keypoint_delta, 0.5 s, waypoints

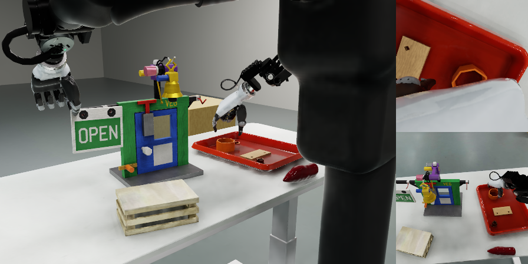R 104 318 1212, -6 100 -4, -92 -4 39, 78, tips -28 89 192, -31 187 210, -42 112 160, -63 117 152, -84 123 145. L -286 171 828, 38 89 26, -57 0 82, 8, tips 23 126 188, 24 172 197, 32 129 148, 54 134 141, 75 138 136. Camera 391, 0 25 97, 100 0 0

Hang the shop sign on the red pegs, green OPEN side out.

R483512495532494565513501534t500501500 L501500501509498494500498507t500500500
